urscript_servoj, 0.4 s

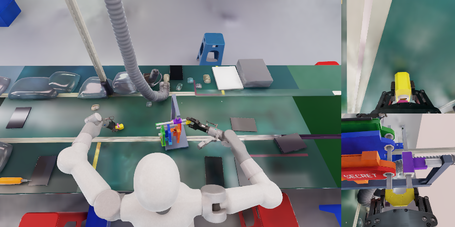R joints 32 72 -43 -97 -23 -42 -10, 478 -166 267, 48 88 0, -1 0 100, 54. L joints -92 40 124 -47 128 -8 55, 576 349 33, 25 -31 -92, 92 38 12, 28. Camera -97 -16 1244, 55 -3 -84, -4 -100 2
servoj([0.5557, 1.2500, -0.7502, -1.6866, -0.3967, -0.7348, -0.1825]) # right
rq_move(60) # right
servoj([-1.5984, 0.7050, 2.1560, -0.8133, 2.2337, -0.1349, 0.9610]) # left
rq_move(153) # left

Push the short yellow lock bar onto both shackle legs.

rq_move(209) # right
servoj([-1.6854, 0.8026, 2.1241, -0.9475, 2.1988, -0.1369, 0.9920]) # left
rq_move(255) # left
